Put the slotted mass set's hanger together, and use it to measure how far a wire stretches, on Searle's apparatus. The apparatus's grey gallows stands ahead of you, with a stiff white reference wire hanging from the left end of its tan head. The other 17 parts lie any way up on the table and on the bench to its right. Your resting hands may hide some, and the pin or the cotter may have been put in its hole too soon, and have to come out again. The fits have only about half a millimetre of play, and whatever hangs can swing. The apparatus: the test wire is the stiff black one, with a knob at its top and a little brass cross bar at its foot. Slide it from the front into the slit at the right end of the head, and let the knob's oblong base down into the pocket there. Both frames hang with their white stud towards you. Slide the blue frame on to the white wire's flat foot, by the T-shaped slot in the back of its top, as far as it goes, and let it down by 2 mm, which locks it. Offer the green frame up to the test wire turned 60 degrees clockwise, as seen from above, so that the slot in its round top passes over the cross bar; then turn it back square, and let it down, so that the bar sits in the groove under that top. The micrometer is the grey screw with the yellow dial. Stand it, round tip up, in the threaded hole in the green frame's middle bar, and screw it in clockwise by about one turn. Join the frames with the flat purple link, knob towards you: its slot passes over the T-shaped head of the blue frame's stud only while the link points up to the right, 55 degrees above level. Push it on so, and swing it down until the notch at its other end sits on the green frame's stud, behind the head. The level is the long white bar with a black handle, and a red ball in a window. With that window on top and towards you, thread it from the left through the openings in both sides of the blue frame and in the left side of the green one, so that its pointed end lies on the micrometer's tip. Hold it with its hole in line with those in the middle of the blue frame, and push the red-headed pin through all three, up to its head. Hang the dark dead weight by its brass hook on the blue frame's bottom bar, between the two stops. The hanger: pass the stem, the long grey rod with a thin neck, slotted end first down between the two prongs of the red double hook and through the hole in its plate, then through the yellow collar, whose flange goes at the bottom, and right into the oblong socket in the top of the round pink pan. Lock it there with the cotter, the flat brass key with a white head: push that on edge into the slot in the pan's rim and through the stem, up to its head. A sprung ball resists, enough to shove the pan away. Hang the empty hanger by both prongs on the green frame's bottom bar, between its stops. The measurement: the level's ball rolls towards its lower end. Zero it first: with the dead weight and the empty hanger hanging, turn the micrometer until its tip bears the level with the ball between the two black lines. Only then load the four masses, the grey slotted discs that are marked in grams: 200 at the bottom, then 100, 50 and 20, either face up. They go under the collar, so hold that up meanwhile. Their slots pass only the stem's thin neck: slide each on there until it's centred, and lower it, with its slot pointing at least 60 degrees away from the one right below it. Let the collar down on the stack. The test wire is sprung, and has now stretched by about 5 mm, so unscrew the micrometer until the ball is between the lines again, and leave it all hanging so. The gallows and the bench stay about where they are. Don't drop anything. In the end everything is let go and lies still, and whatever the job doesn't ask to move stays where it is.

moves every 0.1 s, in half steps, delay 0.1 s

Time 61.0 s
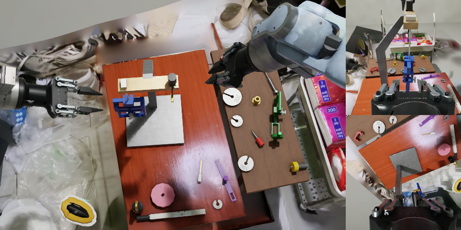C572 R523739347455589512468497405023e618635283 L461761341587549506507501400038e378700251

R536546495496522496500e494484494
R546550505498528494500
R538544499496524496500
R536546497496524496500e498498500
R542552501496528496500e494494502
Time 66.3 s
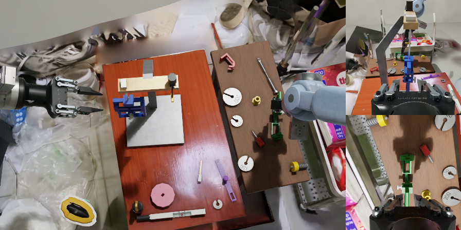C572 R580819356503596526400501508023e612670301 L461761341587549506507501400038e378700251

R502516502
R502516504
R500516504
R500516504
R500508502
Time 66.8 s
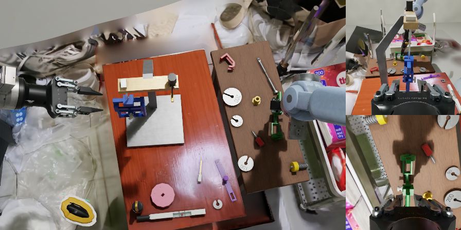C572 R580822357503597526400501508023e611672302 L461761341587549506507501400038e378700251

hold
hold
hold
R500502500500500500477
R500502500500500500477
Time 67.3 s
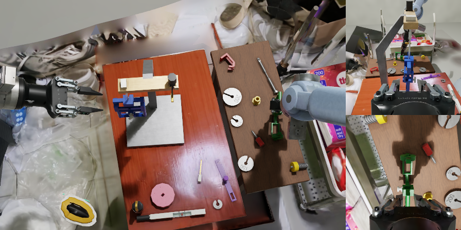C572 R580823357503597526400501509019e611673302 L461761341587549506507501400038e378700251

R500502500500500500487
R500502498500500500492
R500502498500500500492
R500502498500500500492
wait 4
R500482498
R500462498
R494446500500506506492
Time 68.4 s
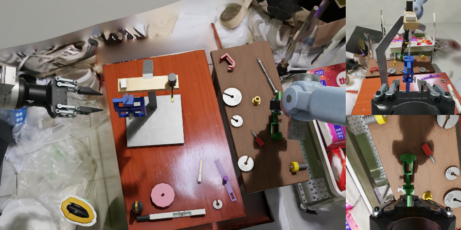C572 R580821357503596526400501509009e612672302 L461761341587549506507501400038e378700251

R486442497499510510492
R473460492495518518492
R457474493494524527492
R459484491494526529492
R459486491494526527492e532518472
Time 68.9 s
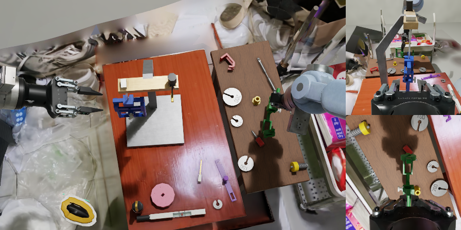C572 R574811356492597523404486524009e618667296 L461761341587549506507501400038e378700251

R461488489492526527492e530520472
R459488489492526529492
R461486491494526529492
R461486491494526527492
R459486489494526527492
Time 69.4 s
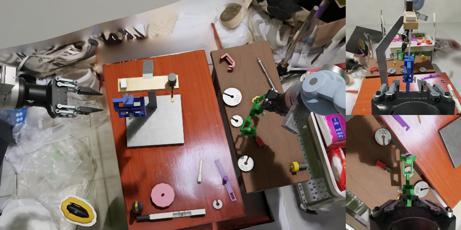C572 R564808354473594521419466548009e625671289 L461761341587549506507501400038e378700251

R459486489494526529492
R461486489492526529492
R461486489492526527492
R459484491494524527492
R459486487494524527492e518524475
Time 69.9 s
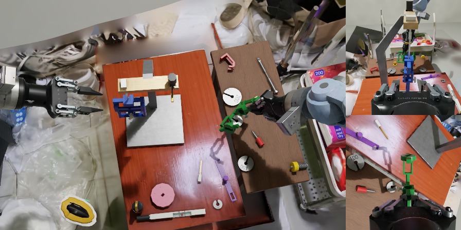C572 R553804351456586524443452567009e629674284 L461761341587549506507501400038e378700251

R461488487494526529492e518526473
R459486487492526529492
R461488487492526527492
R459486489494526527492
R459488485494526529492
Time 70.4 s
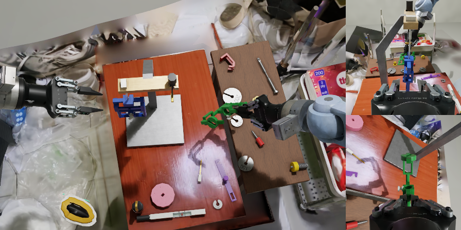C572 R543801349442575532475446580009e632679280 L461761341587549506507501400038e378700251

R459486487492526529492
R461486485492524527492
R459484487494524527492
R457486485492526529492
R457486485492526529492e501532490
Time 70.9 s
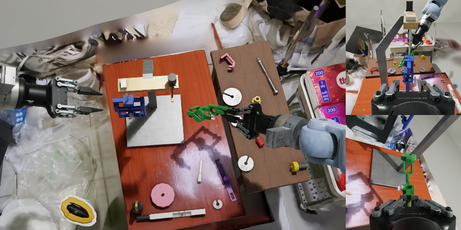C572 R534797347435562543509449586009e633684277 L461761341587549506507501400038e378700251

R455486485494524529492e499534490
R457484483492524529492
R457486483492524529492
R455484485494524529492
R455486485492524529492
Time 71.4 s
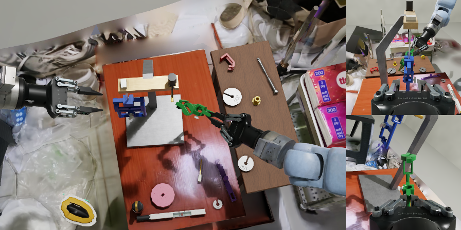C572 R524794345433548556541460582009e632692277 L461761341587549506507501400038e378700251

R457486485492526529492
R457484485492526529492
R455486481492524529492
R455484485494524529492
R457486485492524529492e476558498
